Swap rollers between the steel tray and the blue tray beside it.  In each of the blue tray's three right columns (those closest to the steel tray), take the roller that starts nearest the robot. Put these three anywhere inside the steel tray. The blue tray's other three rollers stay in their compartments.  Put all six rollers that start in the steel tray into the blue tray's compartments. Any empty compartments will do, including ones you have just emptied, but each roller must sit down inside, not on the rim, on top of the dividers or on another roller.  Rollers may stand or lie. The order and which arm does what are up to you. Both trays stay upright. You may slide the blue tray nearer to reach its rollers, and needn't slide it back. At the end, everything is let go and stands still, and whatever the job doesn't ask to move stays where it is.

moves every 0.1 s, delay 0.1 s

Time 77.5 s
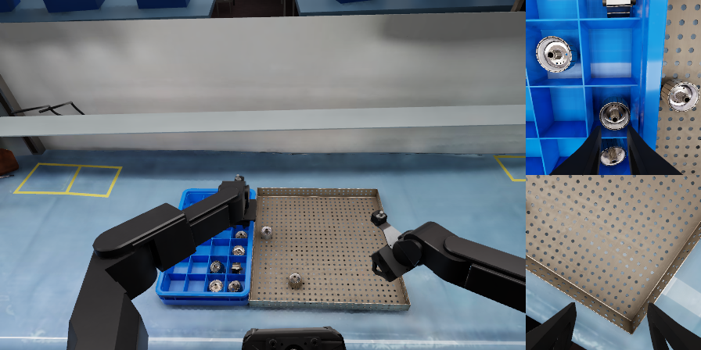C543 R568679358483594529586500551060e635614299 L479695402500598518600501496021e431627338

L499502499
hold
hold
hold
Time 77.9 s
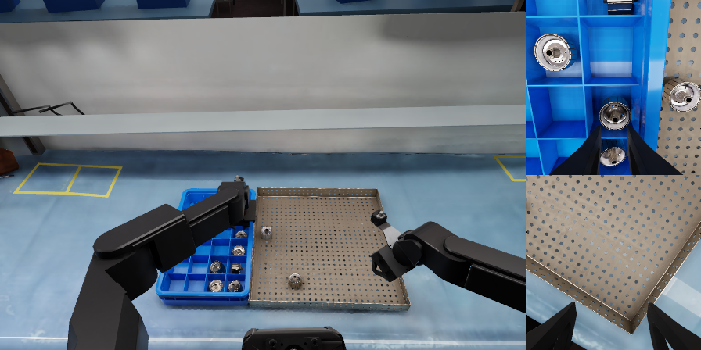C543 R568679358483594529586500551060e635614299 L479695401501598518600500497021e431627338

L500503499
L500507498
L500512497
L500515497
L500516498
L501514499
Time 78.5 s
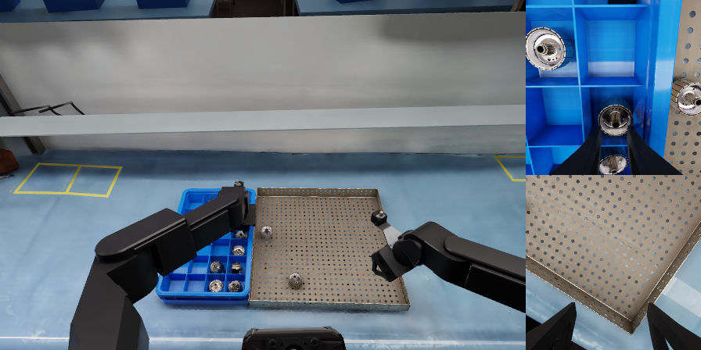C543 R568679358483594529586500551060e635614299 L479700401501598518600500497021e431630338

L501510500
L500507500
L500503501
hold
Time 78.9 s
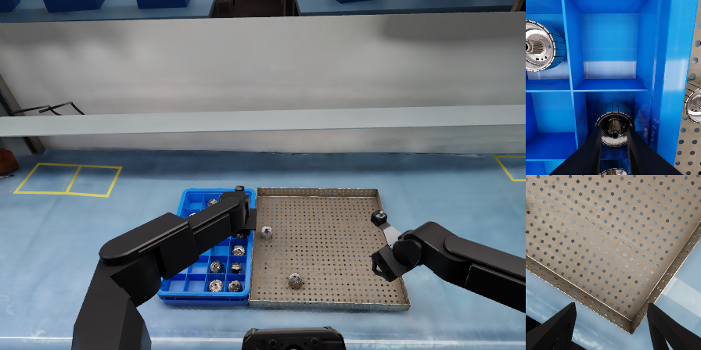C543 R568679358483594529586500551060e635614299 L479703400501599517600500497022e432632337

hold
hold
L501500500501500500478
L501500500501500500478
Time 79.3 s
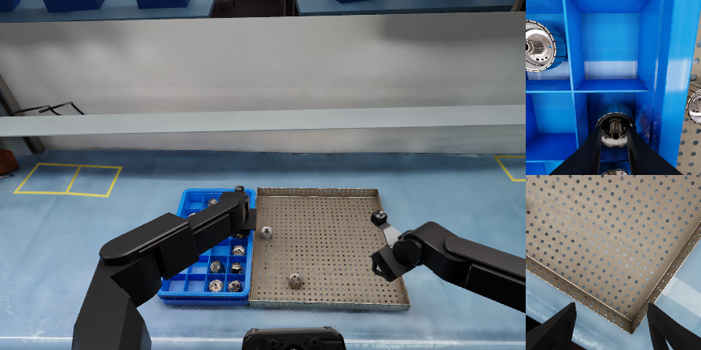C543 R568679358483594529586500551060e635614299 L479703400501598517600500497015e432632337

L501501499500500500491
L500501499500500500494
L501501499500500500494
L500501499500500500494
L500495502
L499489504
L499471508
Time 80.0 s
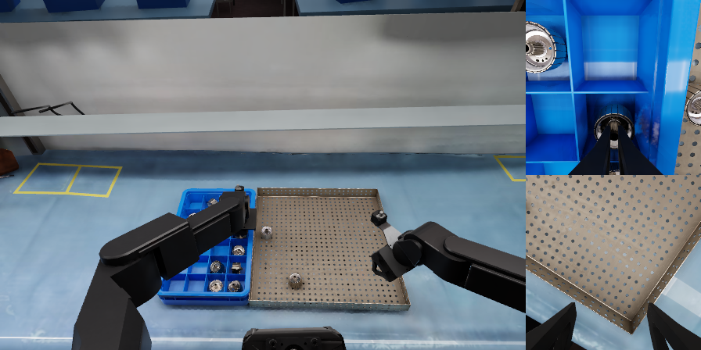C543 R568679358483594529586500551060e635614299 L479703401501598518600499497006e432632337

L498453511
L499451514503501500494
L499459513504501500494
L494479507
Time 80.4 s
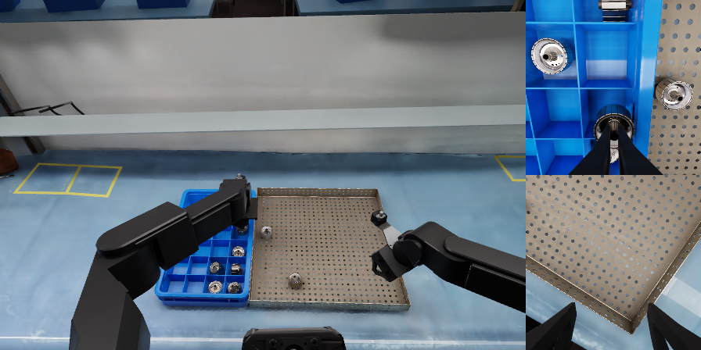C543 R568679358483594529586500551060e635614299 L480694401501599516600499497006e432627339

L493488505
L492489506
L493489506
L492489506
L492489506
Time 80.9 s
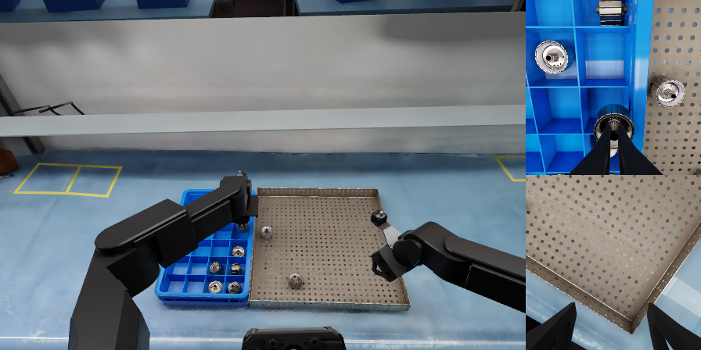C543 R568679358483594529586500551060e635614299 L481691402502599516600499496006e432625339

L493490506
L497493503
L500498500
hold
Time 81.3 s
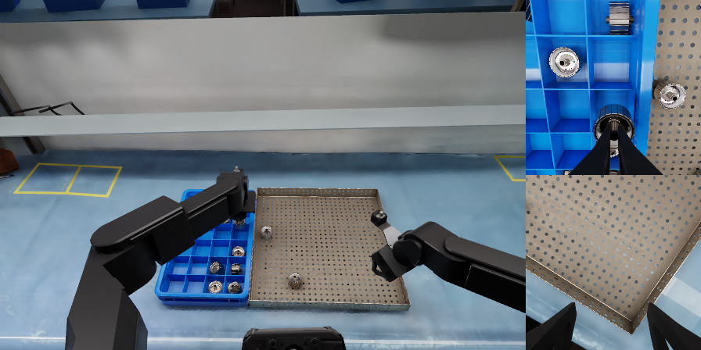C543 R568679358483594529586500551060e635614299 L479689403501598518600499497006e431623339

hold
hold
L502494498500503500494
L505489496500505500494
L517485490501516500494
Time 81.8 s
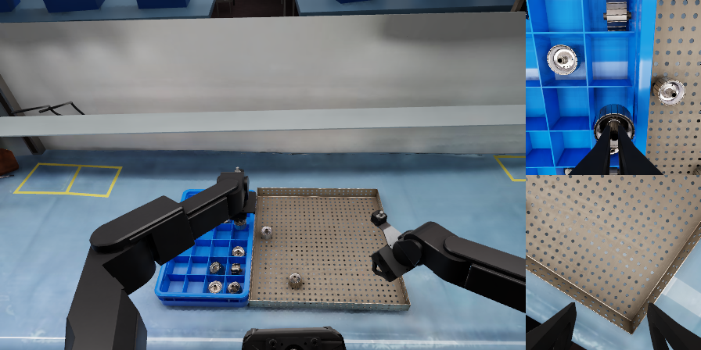C543 R568679358483594529586500551060e635614299 L479688402501599517600500495006e430623339

L528485482501527500494
L535494475501533500494
L536501474501534500494
L526519480501526501494
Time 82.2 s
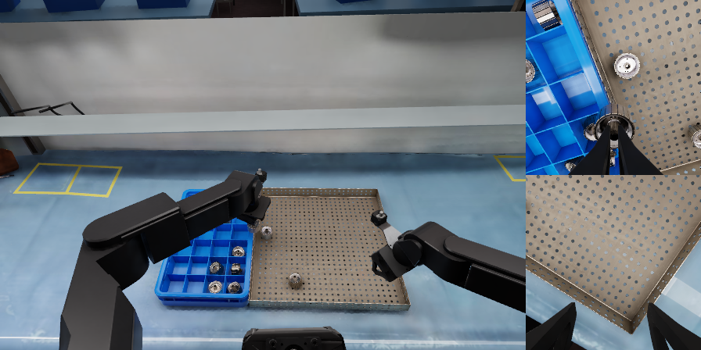C543 R568679358483594529586500551060e635614299 L491684395509599514590498457006e429620339

L519533487502518501494
L511547491500509501494
L506559491497502501494
L503547493497500501494
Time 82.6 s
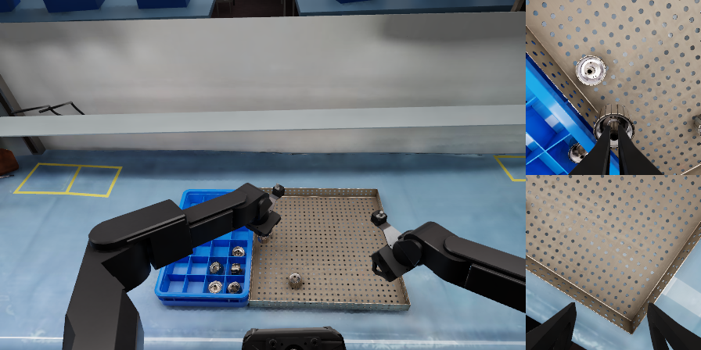C543 R568679358483594529586500551060e635614299 L497694391512598516578500438006e431623339

L502529496
L504512499
L506507498
L507506497
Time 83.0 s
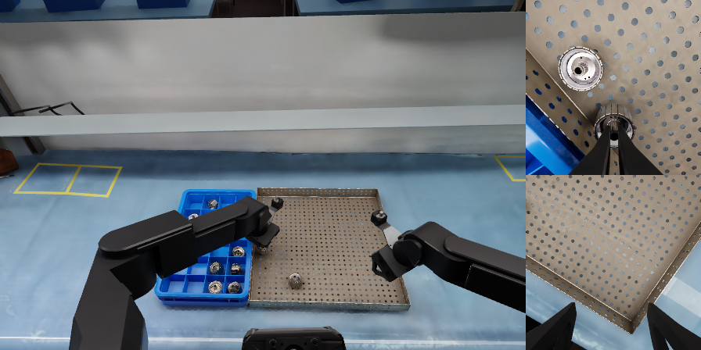C543 R568679358483594529586500551060e635614299 L496702391511598514579499439006e433628338

L507506497
L507506497
L505506496
L501505498
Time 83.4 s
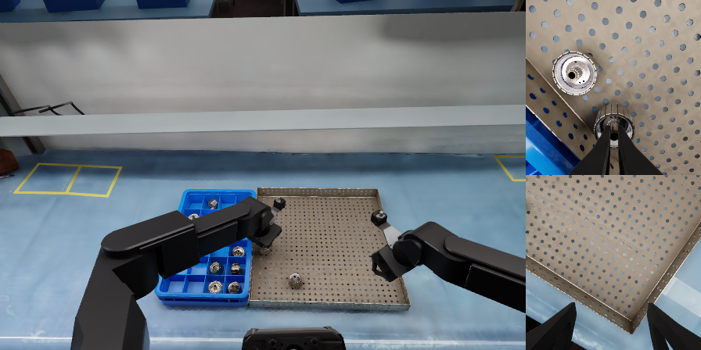C543 R568679358483594529586500551060e635614299 L497703390511598514578500438006e434628339

L500503499
hold
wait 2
L501500500500500500514
L501500500500500500514
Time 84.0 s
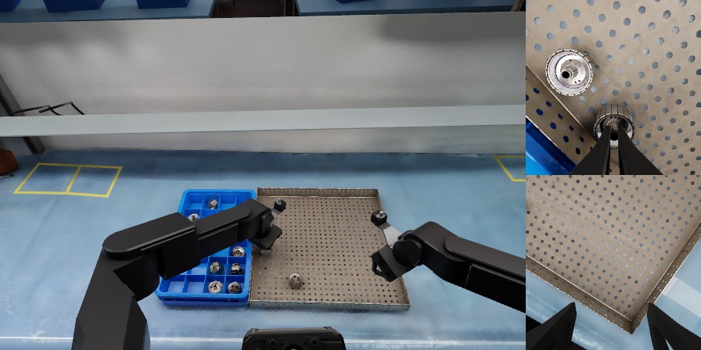C543 R568679358483594529586500551060e635614299 L497704390511598513578500438007e434629338

L500500500500500500512
hold
hold
hold
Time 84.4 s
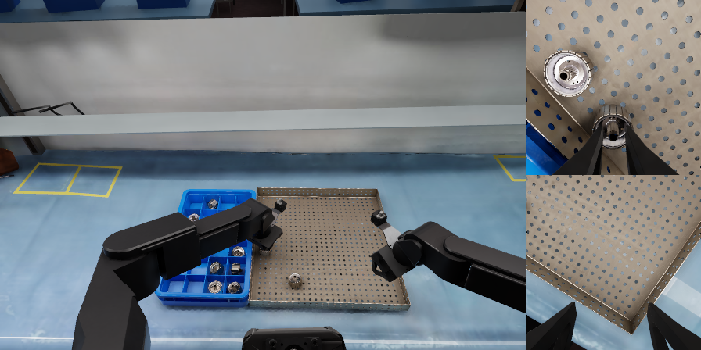C543 R568679358483594529586500551060e635614299 L498704390511598513578500438019e434629339

hold
L499493500
L499486500
L500468500501502500500
L503451499501505499500
L506452500503516499535
